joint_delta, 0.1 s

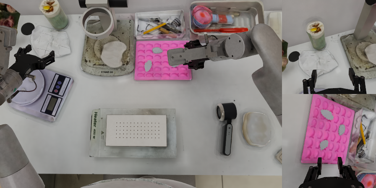R joints 34 41 -39 -96 -19 16 72, 462 -128 98, 23 43 -87, 92 20 34, 35. L joints 3 11 -25 -116 22 53 -58, 458 329 156, 78 -20 -59, -26 -97 -1, 71. Camera 146 -9 878, 24 4 -97, 0 -100 -4

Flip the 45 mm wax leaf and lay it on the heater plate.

R575466418540483457525499
